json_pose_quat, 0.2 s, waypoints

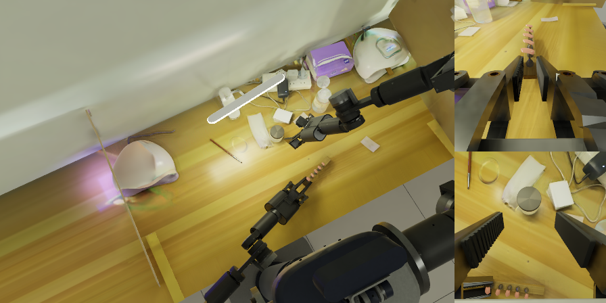R 468 -201 125, 37 20 -91, 48 -88 0, 64. L 303 -179 38, 31 -85 -44, -94 -34 0, 17. Camera 133 202 1429, 27 -12 -95, -43 -90 -1
{"right": {"position": [0.468, -0.201, 0.125], "rotation": [0.054, -0.946, -0.242, -0.209], "gripper": 0.064}, "left": {"position": [0.303, -0.179, 0.038], "rotation": [0.305, 0.695, -0.485, 0.435], "gripper": 0.017}}

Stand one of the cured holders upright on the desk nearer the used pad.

{"right": {"position": [0.467, -0.201, 0.122], "rotation": [0.053, -0.946, -0.241, -0.210], "gripper": 0.066}, "left": {"position": [0.304, -0.182, 0.033], "rotation": [0.305, 0.696, -0.483, 0.435], "gripper": 0.001}}
